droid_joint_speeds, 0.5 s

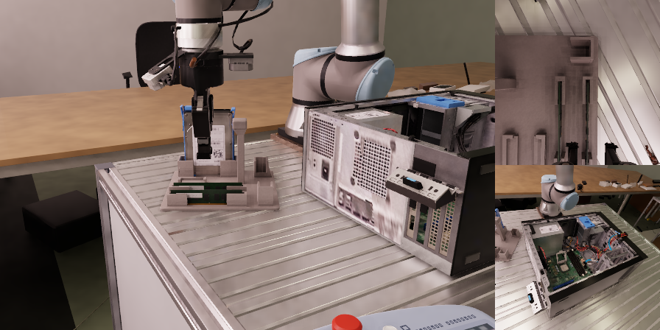R joints 16 -81 114 -123 -90 43, 269 -437 117, 0 0 -100, 89 -46 0, 24. Camera 1002 -742 357, -83 45 -33, 47 88 0

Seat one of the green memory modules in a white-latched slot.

[0.01, 0.12, 0.09, -0.20, 0.00, 0.01, 0.71]
